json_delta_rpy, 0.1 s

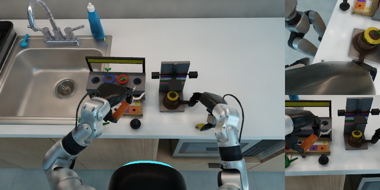R 326 -162 39, -26 60 -76, 94 33 -7, 92, tips -44 27 119, -49 131 116, -61 44 48. L 298 89 121, -22 -38 -90, 84 -54 2, 67, tips 43 46 124, 46 123 118, 60 45 47. Camera 2 -2 722, 51 4 -86, 5 -100 -2

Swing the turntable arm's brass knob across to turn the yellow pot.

{"right": {"position": {"x": -4.7, "y": -2.8, "z": 4.8}, "rotation": {"roll": 0.3, "pitch": 0.0, "yaw": -0.3}, "grip": 1.00}, "left": {"grip": 0.55}}
